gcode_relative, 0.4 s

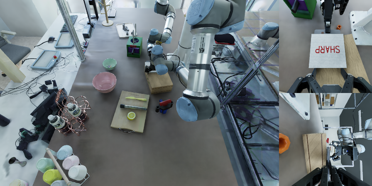R 294 89 95, -2 100 0, 2 0 100, 6. L 289 244 94, 0 -22 -97, -100 -3 0, 88. Camera 397 1114 1000, 1 -59 -81, -100 -2 1

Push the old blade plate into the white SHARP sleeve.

T1 G91 G1 X0.5 Y-1.4 Z0.0 A0.0 B-0.1 C-0.1 S29.8
T2 G91 G1 X0.0 Y1.2 Z-0.6
